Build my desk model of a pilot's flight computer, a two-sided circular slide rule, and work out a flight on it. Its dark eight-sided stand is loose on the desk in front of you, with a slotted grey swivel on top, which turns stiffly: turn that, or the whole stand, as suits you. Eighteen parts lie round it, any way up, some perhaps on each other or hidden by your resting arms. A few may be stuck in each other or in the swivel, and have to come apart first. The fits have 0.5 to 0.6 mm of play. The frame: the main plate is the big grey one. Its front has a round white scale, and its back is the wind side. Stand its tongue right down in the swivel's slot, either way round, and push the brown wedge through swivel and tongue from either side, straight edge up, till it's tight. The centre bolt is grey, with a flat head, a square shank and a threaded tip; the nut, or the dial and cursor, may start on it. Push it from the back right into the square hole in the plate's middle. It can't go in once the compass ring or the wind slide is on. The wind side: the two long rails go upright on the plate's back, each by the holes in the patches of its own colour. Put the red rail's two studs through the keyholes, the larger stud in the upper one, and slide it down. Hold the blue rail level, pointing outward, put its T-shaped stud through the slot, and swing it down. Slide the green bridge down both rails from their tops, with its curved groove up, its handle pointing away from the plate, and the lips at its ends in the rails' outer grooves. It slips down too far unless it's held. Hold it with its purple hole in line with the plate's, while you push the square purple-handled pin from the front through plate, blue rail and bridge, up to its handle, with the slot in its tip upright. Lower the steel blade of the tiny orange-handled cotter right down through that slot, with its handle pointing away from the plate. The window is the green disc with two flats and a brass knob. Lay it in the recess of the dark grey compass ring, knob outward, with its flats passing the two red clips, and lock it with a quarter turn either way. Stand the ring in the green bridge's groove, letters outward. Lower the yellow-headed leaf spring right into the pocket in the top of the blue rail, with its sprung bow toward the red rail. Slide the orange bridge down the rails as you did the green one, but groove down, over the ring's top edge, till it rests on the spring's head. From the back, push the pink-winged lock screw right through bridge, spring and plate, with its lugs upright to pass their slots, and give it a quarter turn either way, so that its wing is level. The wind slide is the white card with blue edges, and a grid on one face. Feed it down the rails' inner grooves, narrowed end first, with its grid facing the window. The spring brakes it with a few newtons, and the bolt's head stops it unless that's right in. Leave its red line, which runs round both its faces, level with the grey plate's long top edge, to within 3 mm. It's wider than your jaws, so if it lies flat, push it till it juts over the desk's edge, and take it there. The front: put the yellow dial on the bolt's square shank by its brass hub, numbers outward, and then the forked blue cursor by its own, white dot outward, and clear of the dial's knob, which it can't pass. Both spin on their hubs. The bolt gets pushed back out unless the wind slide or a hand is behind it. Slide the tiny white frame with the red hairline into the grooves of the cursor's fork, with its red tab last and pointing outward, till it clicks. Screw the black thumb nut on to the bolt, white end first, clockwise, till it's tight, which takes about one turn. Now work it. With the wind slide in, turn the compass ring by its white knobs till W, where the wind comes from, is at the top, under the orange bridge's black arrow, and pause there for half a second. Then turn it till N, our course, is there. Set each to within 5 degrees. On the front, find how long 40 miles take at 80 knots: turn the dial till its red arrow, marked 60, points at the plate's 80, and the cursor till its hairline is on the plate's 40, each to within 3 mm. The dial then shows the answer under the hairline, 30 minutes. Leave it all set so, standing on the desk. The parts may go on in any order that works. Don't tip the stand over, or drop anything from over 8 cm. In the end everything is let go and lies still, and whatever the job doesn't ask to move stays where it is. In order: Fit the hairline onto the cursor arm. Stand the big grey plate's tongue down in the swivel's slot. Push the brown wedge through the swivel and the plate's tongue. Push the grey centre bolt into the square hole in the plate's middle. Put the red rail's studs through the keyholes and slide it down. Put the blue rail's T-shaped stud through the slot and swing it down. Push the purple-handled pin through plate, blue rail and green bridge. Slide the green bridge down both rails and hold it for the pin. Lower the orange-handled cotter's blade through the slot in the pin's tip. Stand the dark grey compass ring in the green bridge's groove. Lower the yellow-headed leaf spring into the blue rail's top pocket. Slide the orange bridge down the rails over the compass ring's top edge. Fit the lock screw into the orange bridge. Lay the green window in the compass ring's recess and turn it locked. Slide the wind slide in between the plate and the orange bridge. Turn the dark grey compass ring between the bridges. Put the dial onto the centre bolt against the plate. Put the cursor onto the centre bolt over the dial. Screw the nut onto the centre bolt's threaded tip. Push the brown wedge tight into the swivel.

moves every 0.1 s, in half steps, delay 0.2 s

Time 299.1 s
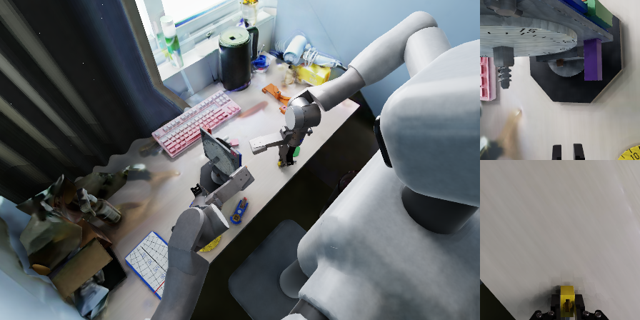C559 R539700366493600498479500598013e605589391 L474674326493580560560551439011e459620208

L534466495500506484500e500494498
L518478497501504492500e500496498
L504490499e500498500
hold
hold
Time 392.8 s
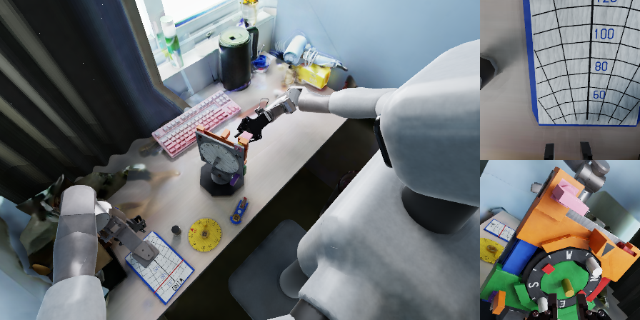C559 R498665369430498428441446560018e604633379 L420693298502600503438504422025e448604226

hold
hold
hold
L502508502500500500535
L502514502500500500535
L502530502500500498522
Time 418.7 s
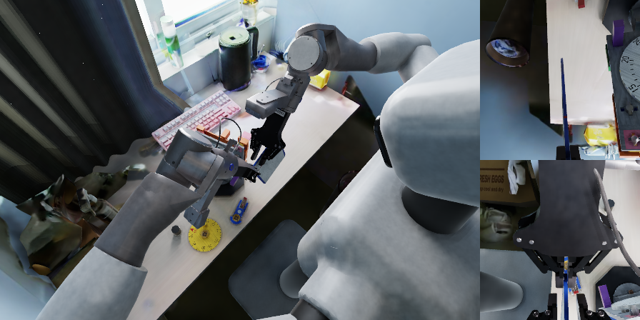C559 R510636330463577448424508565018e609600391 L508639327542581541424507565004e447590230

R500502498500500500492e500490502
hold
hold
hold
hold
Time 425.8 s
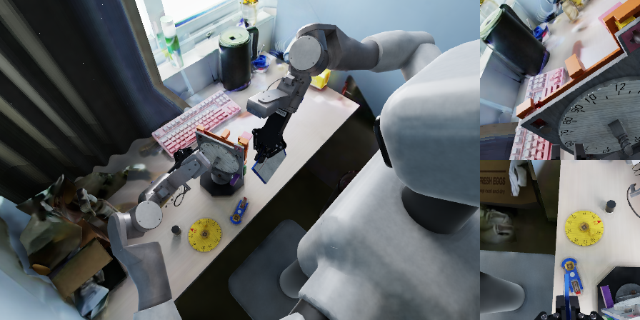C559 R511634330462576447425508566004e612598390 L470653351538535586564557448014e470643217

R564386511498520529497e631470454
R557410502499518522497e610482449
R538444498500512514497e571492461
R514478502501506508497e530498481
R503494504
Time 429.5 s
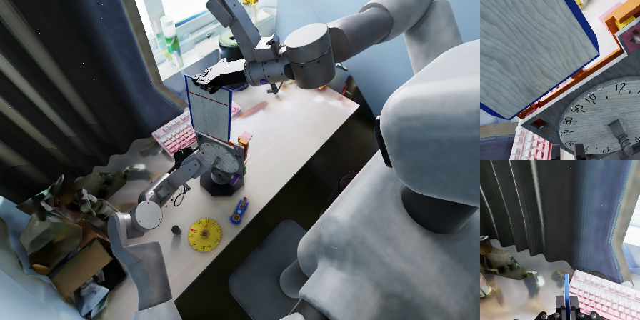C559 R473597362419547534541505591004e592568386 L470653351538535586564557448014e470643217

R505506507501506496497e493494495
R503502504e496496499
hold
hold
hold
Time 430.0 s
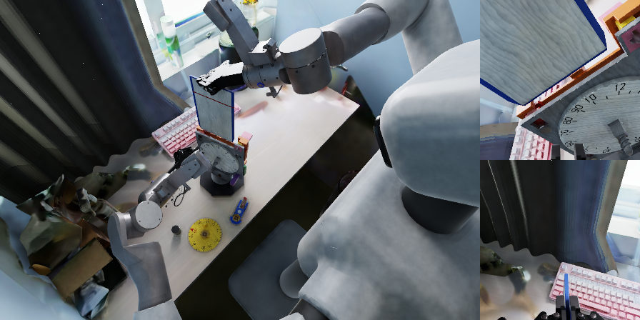C559 R475600364424550540548502588004e589566385 L470653351538535586564557448014e470643217

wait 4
R502502500
R508504497
R511506492
R511506492
R511508492500498500497
R509506495
R508504497e512490498
R504504499e510490497
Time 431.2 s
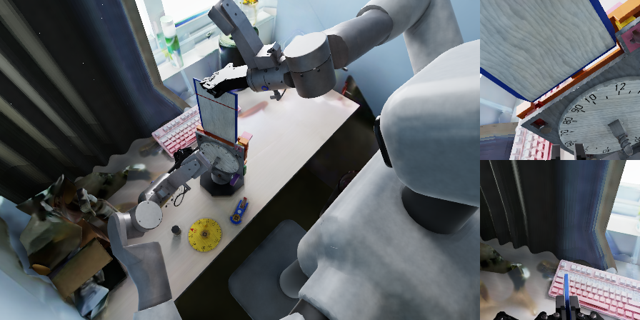C559 R477601363423550540547502588004e590566385 L470653351538535586564557448014e470643217

R502502500
R500506500
R500510498
R502510498
R502512498
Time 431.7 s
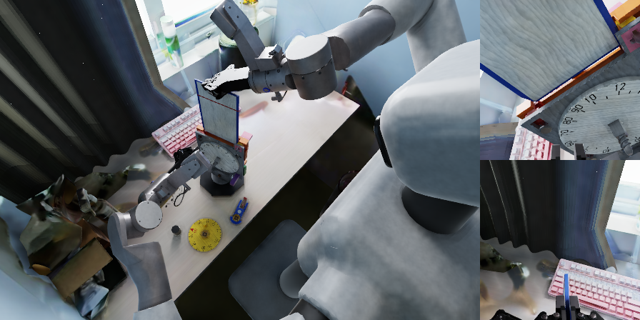C559 R478602363423550540547502588004e591565385 L470653351538535586564557448014e470643217

R500510498
R500512498
R500508498
R502510498
R501510496
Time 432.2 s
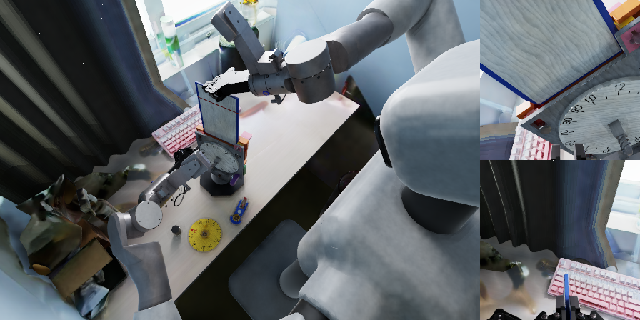C559 R478604363423550540547502588004e591565385 L470653351538535586564557448014e470643217

R500512498e502494498
R500514498e502492498
R502516498
R503518495
R503522495
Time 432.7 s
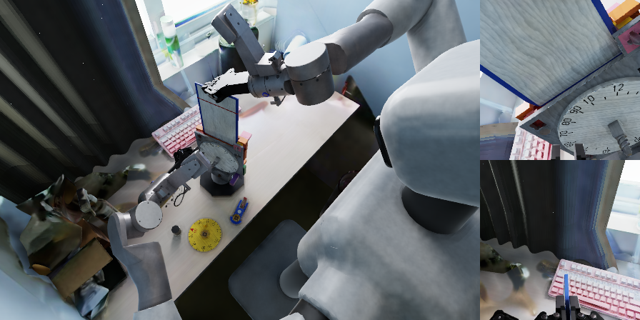C559 R477604363423549540548502588004e591565385 L470653351538535586564557448014e470643217

R503522495
R503522495
R505524493
R505524493
R505524493
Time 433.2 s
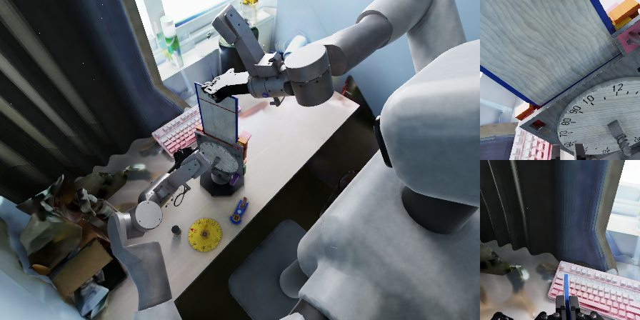C559 R477604363422548541548502588004e591565385 L470653351538535586564557448014e470643217

R505524493
R505524493
R505524493
R505524495
R505524495
R505524493497498494497
R505524493497498494497
R505524495
R505524495
R505524495
R505524495
R505520495
R505518495
R505512495
R505504495
R505498495
R504492497
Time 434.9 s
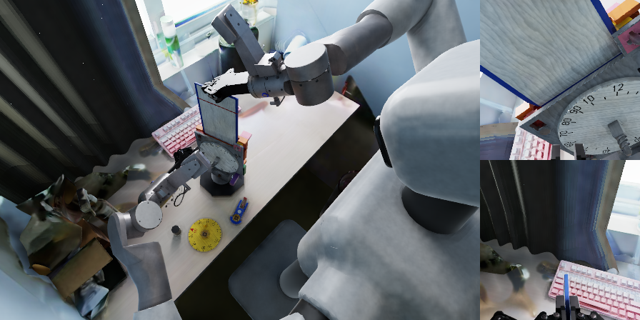C559 R477604363423549540547502588004e591565385 L470653351538535586564557448014e470643217

R500490500
R500490500
R500494500
hold
hold
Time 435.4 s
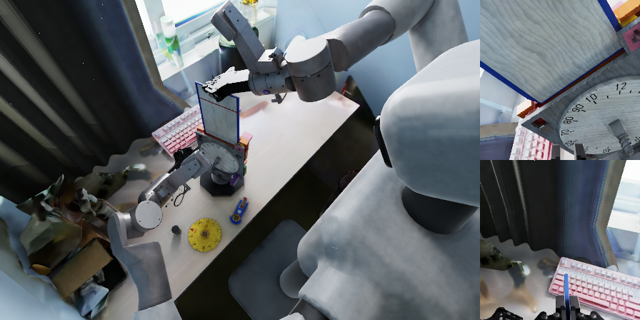C559 R478603362423551540547502588004e591564385 L470653351538535586564557448014e470643217

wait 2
R498498500500502502497
R498504500
R498510498
R500512498
R502510498
R500510498
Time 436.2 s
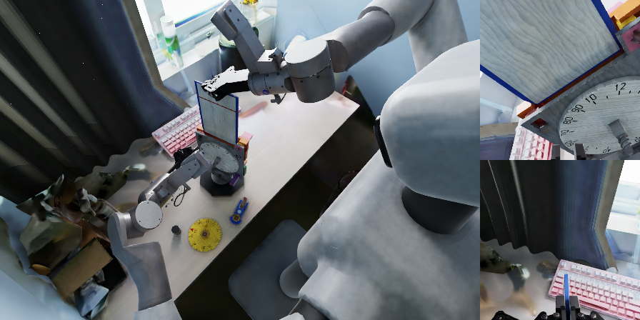C559 R478603363423550540548502588004e591564385 L470653351538535586564557448014e470643217

R500512498
R500510500
R502506500
R502506500
R504506499
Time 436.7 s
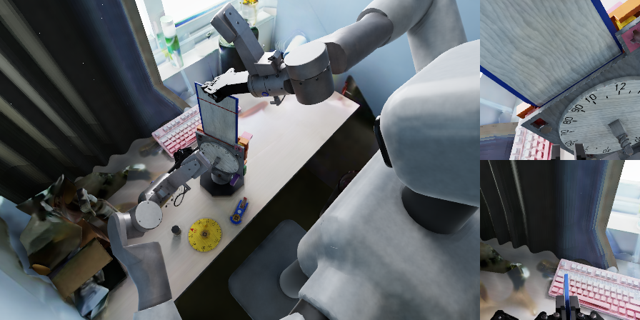C559 R477604363423549540548503588004e591564385 L470653351538535586564557448014e470643217

R504504497
R504504497
R502504498
R502504498
R502504498
R499502496
R499502496
R498502498
hold
R498502500e502492498
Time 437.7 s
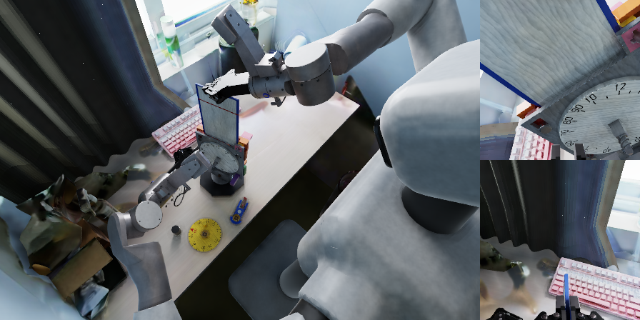C559 R478604362423550540548502588004e591564385 L470653351538535586564557448014e470643217

hold
R498500502
R500500500
hold
R502502500
R502504500
R502508498
R500510498
R500512500
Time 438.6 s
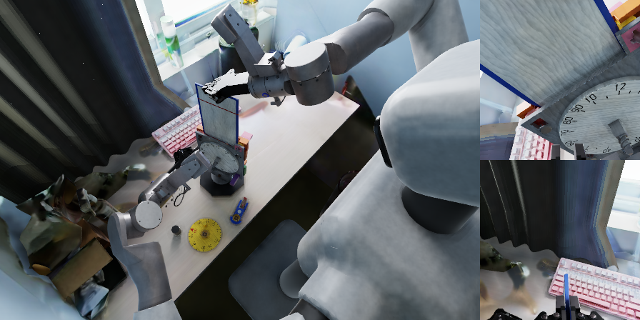C559 R478604363423550540548502588004e591563384 L470653351538535586564557448014e470643217

R502512498
R502514498
R502512498
R502510498
R500510498
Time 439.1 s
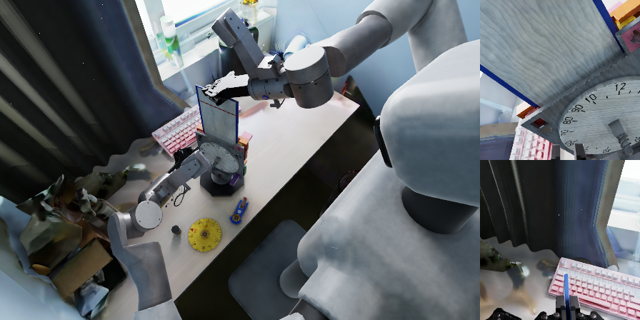C559 R478606363423549540548502588004e591564384 L470653351538535586564557448014e470643217

R500508498
R502506498
R502504498
R502504498
R500504500
R500504500
R500504500
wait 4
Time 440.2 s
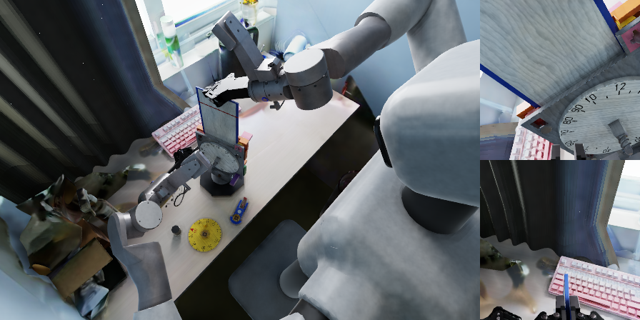C559 R478607363423550540548502588004e590564385 L470653351538535586564557448014e470643217

hold
R500504498
R500508498
R502518498
R502524498
R500530498
R500532498500498498497
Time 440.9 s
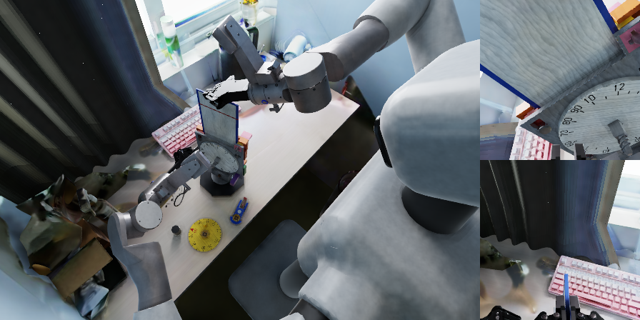C559 R478609363423549540548502588004e590565385 L470653351538535586564557448014e470643217

R502532498
R502530498
R502536498
R502536498500498498497
R502536498e496498499
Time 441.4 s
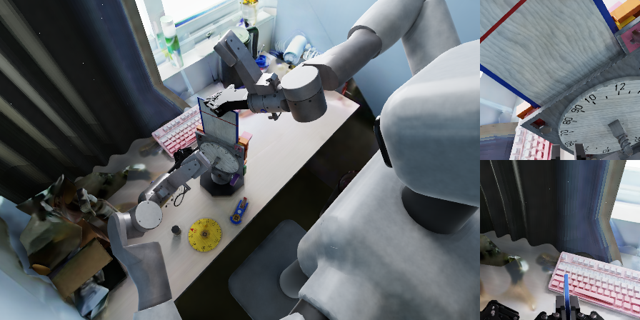C559 R477616362423549540547502588004e588568386 L470653351538535586564557448014e470643217

R504536497e493496497
R504532497
R502532498
R502526498
R502524498
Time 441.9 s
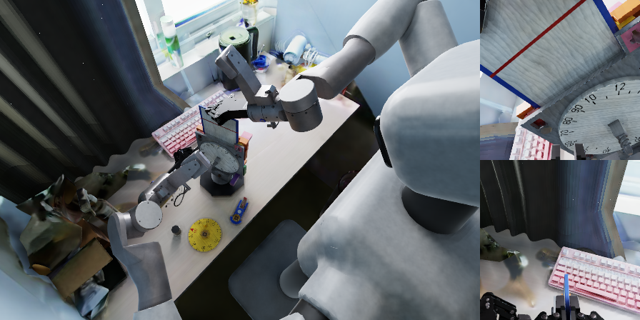C559 R477623362422549540546502589004e587568386 L470653351538535586564557448014e470643217

R502524498e493492495
R502524500e493488493
R502518500
R502518500
R502520500
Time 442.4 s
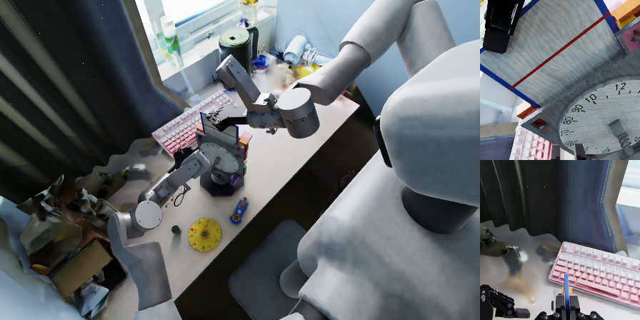C559 R477628362422549539546503589004e585569385 L470653351538535586564557448014e470643217

R502520500
R502516500e493488493
R502516500e493486493
R502512500
R500512500
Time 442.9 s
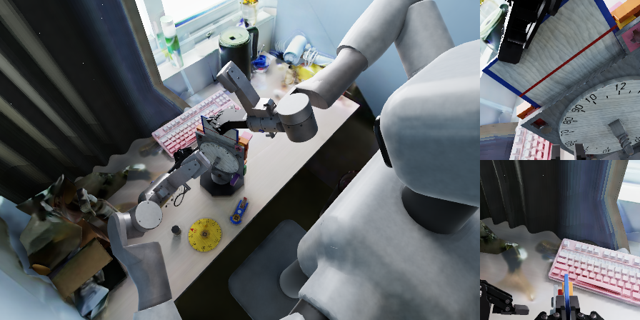C559 R477632362422550539546503589004e583569385 L470653351538535586564557448014e470643217

R500512500
R502512500
R502510500e495486493
R502510500e495484493
R500508500
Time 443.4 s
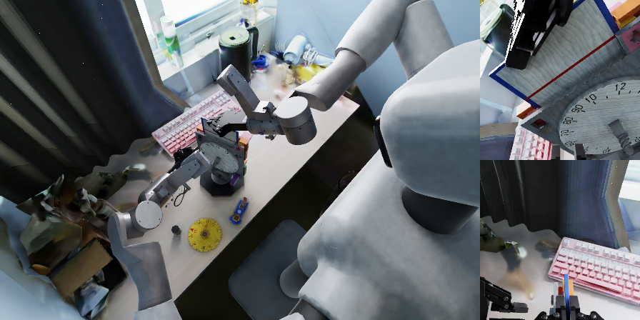C559 R477634362422550539546503589004e582568384 L470653351538535586564557448014e470643217

R500510500
R502512500
R502512500
R502512500
R500508500e495488493
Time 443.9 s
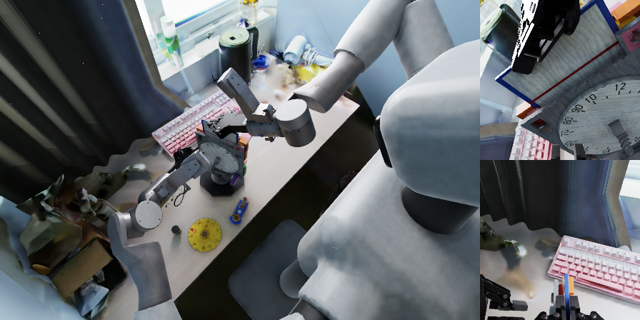C559 R477636362422549539546502589004e581567383 L470653351538535586564557448014e470643217

R500508500e495486493
R500506500
R502504500
hold
hold
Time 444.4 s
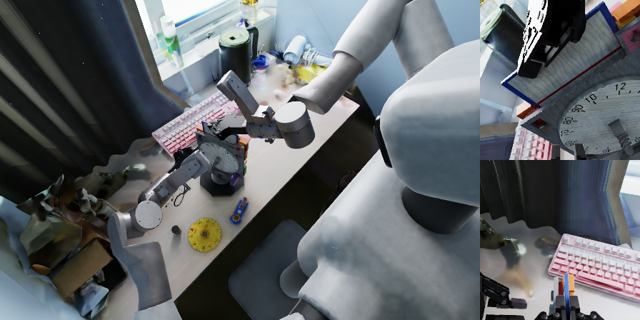C559 R477637362423550539546502589004e580566382 L470653351538535586564557448014e470643217

hold
R502502500500500500514
R500502500500500500508
R500500500500498500505
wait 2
R498496500
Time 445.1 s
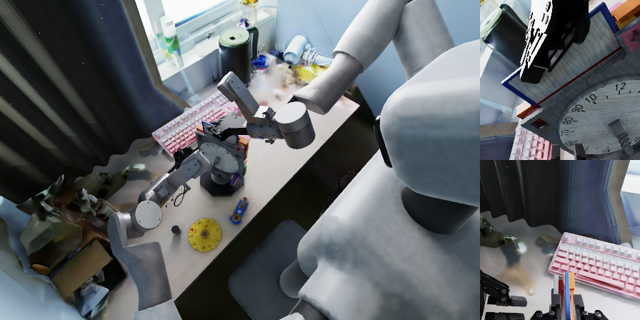C559 R478638362423550539546502589012e580566382 L470653351538535586564557448014e470643217

R498490500
R500486500
R502478500
R504472497
R502476498
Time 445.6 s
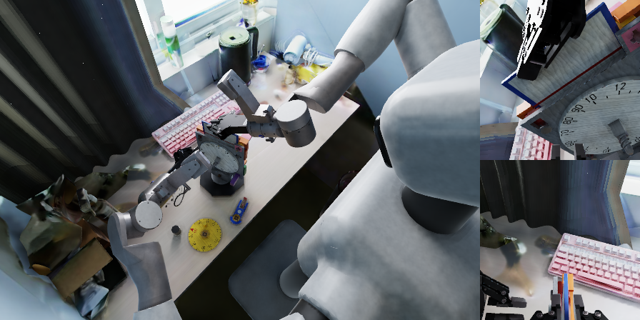C559 R478636362423550539546502589012e581565382 L470653351538535586564557448014e470643217

R502482500
R502486500
R500490500
R500496500
hold
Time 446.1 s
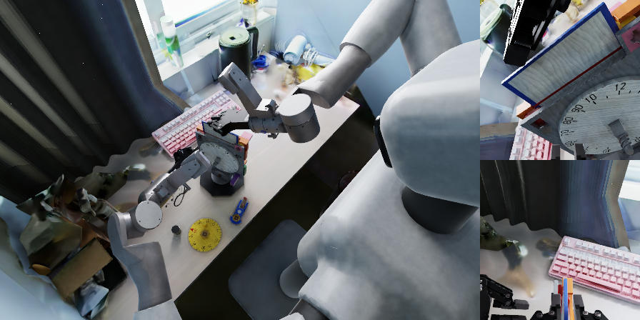C559 R478632361422550538546502589012e583563382 L470653351538535586564557448014e470643217

hold
R494496503500500502500e498502500
R481490509497500508500e501508504
R462480520495498519500e503520510
R448474534494498527500e508532515
R443470549494498531500e511540519
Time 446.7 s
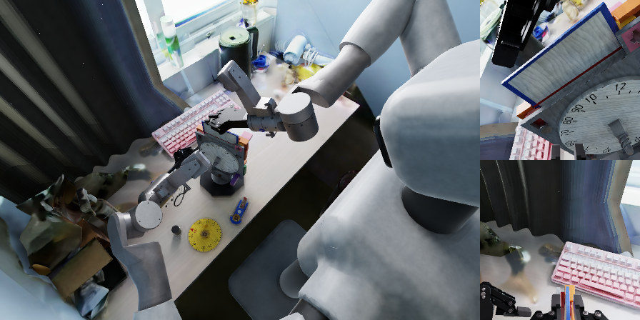C559 R476630362420546537544505590012e583564383 L470653351538535586564557448014e470643217

R442466559497494537500e515548520
R448464570502492540500e519554521
R461472581508492539500e523560521
R478480582514488538500e527564520
R495496578519486534500e531566518
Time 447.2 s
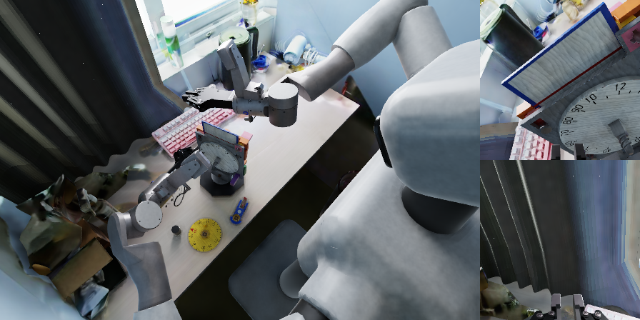C559 R460617376405512528530518594012e588576388 L470653351538535586564557448014e470643217

R514516569526484528500e534566513
R532540552533478521500e538564511
R550568535538476513500e541562506
R566592521539474504500e543558502
R577616503538470498500e542554500
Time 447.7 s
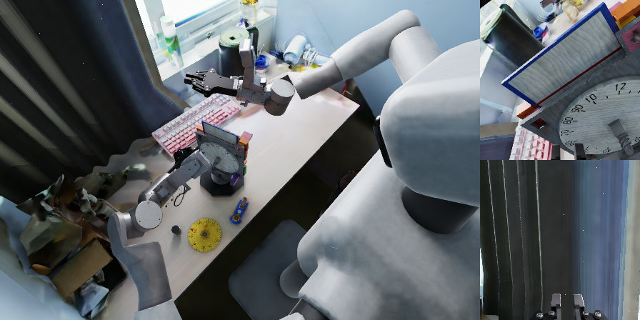C559 R462617387402483508508499600012e596590391 L470653351538535586564557448014e470643217

R588632493537468490500e540548496
R597642484536468485500e540540496
R600636481532470483500e538534494
R596628482526474482500e531528493
R586608483520478483500e525522494
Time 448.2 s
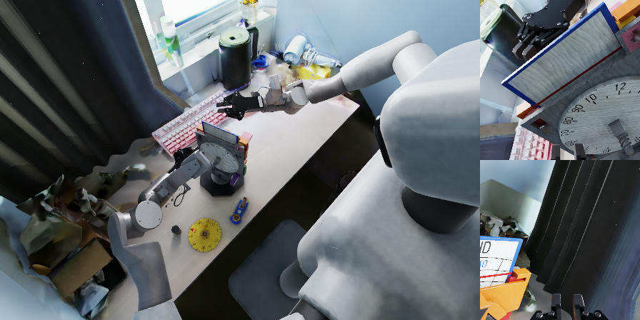C559 R484646383405490471476465591012e606602391 L470653351538535586564557448014e470643217

R569582488512484486500e519516495
R544548494507490491500e512510496
R518522497503496495500e506504499
R504506501
hold
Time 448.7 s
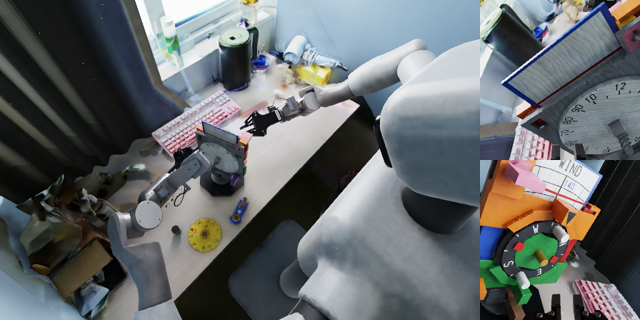C559 R501666379410506456458457580012e610606390 L470653351538535586564557448014e470643217

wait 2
R486512474509486493500e476492504
R463536429533454477500e423464509
R455546418555434464500e380434508
R465530455550448470500e397432501
R482506490527478488500e451462497
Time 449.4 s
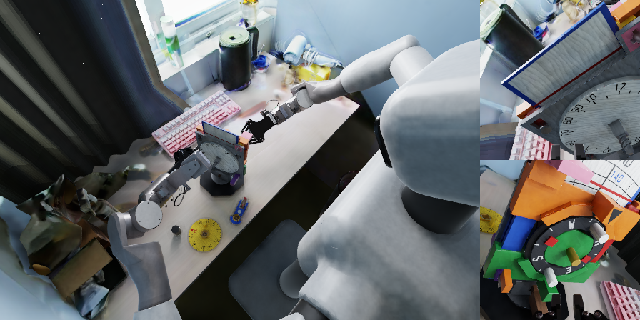C559 R498673369424524440437453562012e603603390 L470653351538535586564557448014e470643217

R496500503508496497500
hold
hold
hold
R500500498500498500512
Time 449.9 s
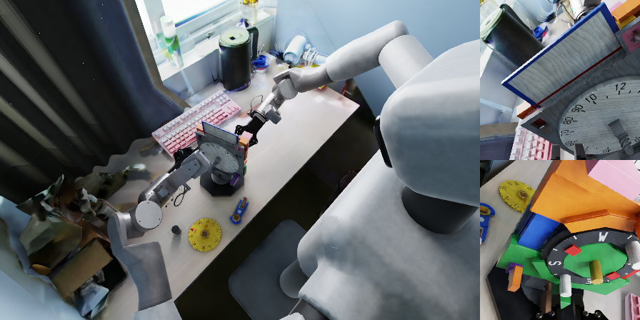C559 R494675366437541435424451543012e592595391 L470653351538535586564557448014e470643217

R500500500500500500512
R498500500500500500508
hold
hold
hold
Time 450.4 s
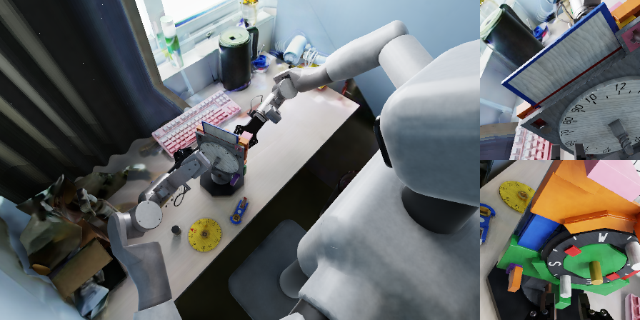C559 R494675366437541434424451542023e592596391 L470653351538535586564557448014e470643217

hold
R498502498
R495504495
R495506493
R495506495e518528501
R495504497e527532502
R494500499
R495502497
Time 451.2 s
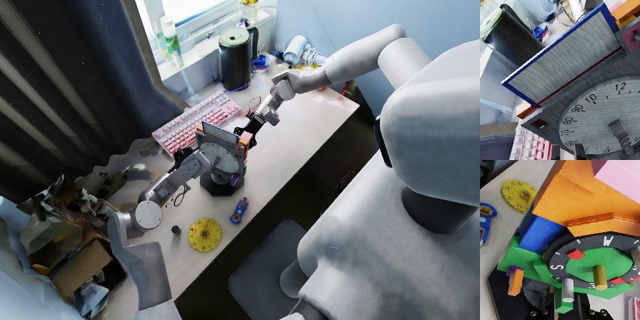C559 R493676364438542434423451541023e592598391 L470653351538535586564557448014e470643217

R495504497
R495504495e506516499
R495506495e506516499
R495504497
R495504497
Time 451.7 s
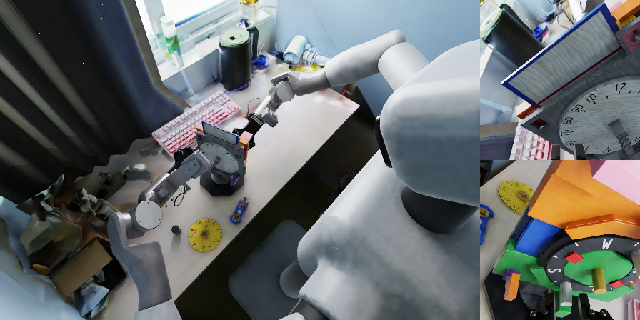C559 R492677363437541434424451542023e594601390 L470653351538535586564557448014e470643217

R493504495
R495504497
R500502498502500500477
R500500500502500502477
R500498500500500502488
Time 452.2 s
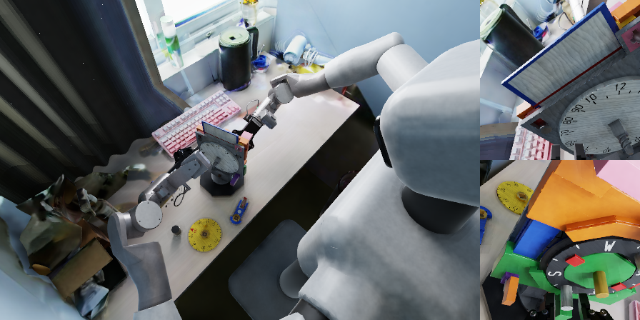C559 R491677362437541434424451542017e594602390 L470653351538535586564557448014e470643217

R500500500500500500489
R500500500500500500489
R500498500500500500489
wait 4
R502500500497500494490
R504498499495500491490
R504498497492500485490
R506498497489500479490
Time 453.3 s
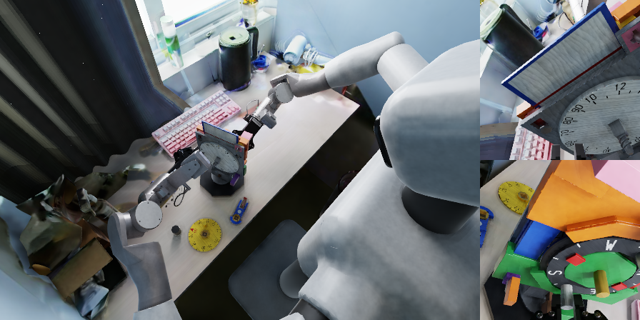C559 R492677362438542434423453542011e594602390 L470653351538535586564557448014e470643217

R506498497491498479490
R502498500494498489490
R504496499491500483490
R508494497485500470490
R508492497483498466490
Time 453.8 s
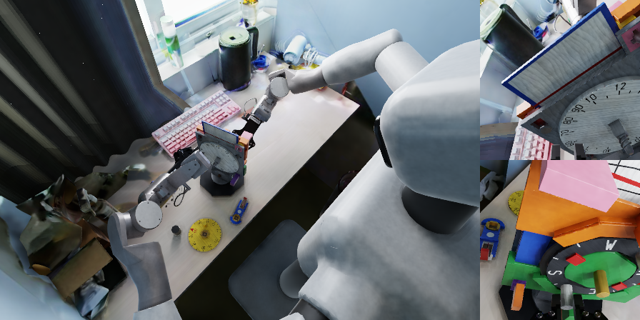C559 R493677361445545429416470545012e591600390 L470653351538535586564557448014e470643217

R508492497483498468490
R504494497489500477490
R500498500494500487490
R500498500497500494490
R498500500
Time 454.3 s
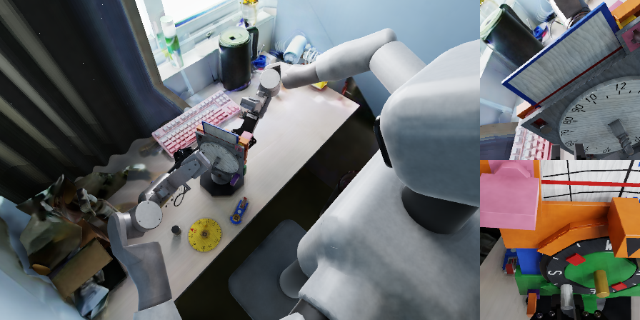C559 R495675360458548423412499547012e587599389 L470653351538535586564557448014e470643217

hold
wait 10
R498502502503500504490
R496502503505500509490
R496504503511500519490
R494506503514500526490
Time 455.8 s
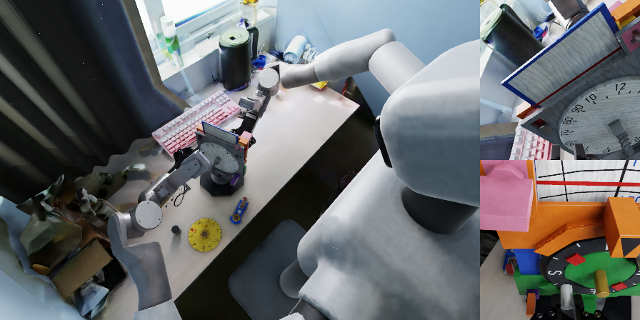C559 R495675360458548423412498547012e586599389 L470653351538535586564557448014e470643217

R495506505517500530490
R493506505517502532490
R495506505515502532490
R495506505515500532490
R493504505515500532490
